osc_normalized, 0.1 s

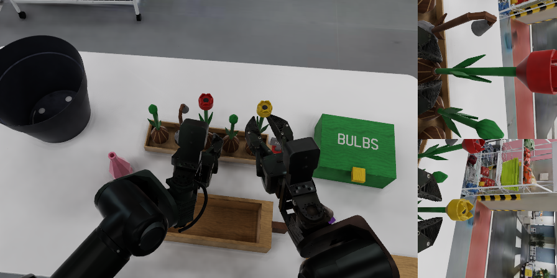R 526 -98 160, 91 29 -29, 30 -95 -1, 25. L 532 18 49, 81 -10 -58, -12 -99 0, 28. Camera 151 -25 831, 43 4 -90, 10 -100 0

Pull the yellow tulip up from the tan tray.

[0.000, 0.000, 0.000, 0.000, 0.000, 0.000, 0.88, 0.000, 0.000, 0.000, 0.000, 0.000, 0.000, 0.41]
